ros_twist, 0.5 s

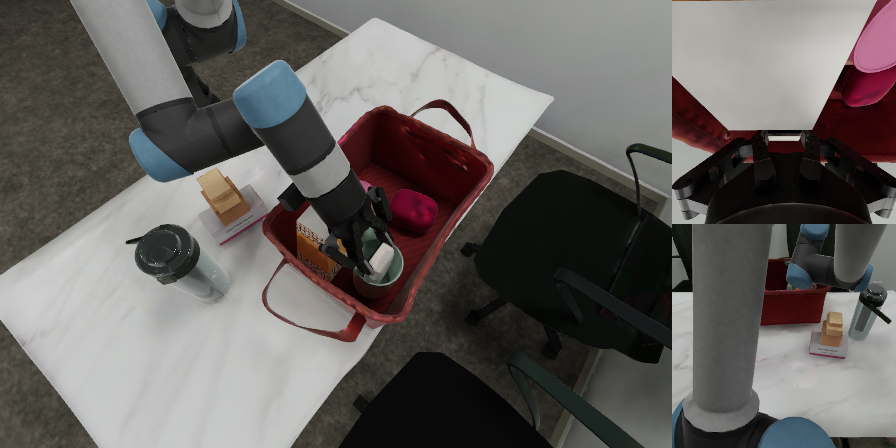R 697 -49 146, 62 5 -78, -9 100 0, 47. Camera 770 -222 603, -31 33 -89, 74 67 -1

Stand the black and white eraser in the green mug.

twist: {linear: {x: 0.000, y: -0.001, z: 0.000}, angular: {x: 0.00, y: 0.00, z: 0.00}}
gripper: {position: 0.008}
